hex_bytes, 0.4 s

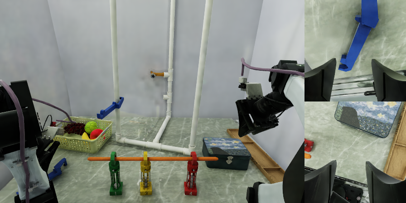R 322 288 493, -17 74 65, 97 0 26, 45. L -421 451 492, 4 96 27, 97 3 -25, 56. Camera 520, 0 35 94, 100 0 0

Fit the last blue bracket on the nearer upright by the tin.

8008008008008008007A47608098137A66CD9565E8
